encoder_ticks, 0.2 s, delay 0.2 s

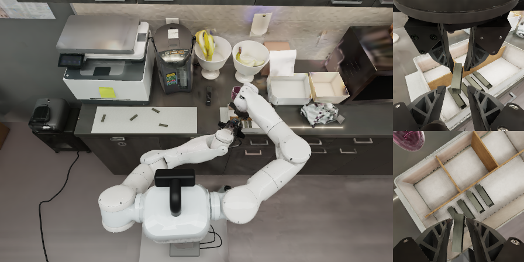R joints 11 -35 -13 -86 169 25 -79, 507 -323 93, 20 -12 -97, -55 -83 -1, 16. L joints 38 -104 -18 -77 -72 35 57, 468 -293 92, 71 -46 -54, -55 -84 -1, 29. Camera -158 -44 1167, 48 -3 -88, -3 -100 2
2177,1654,1897,1074,3974,2335,1153,16,2479,868,1839,1174,1223,2447,2698,29

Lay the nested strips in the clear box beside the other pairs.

2177,1683,1896,1074,3941,2430,1192,10,2504,889,1909,1154,1276,2328,2712,29
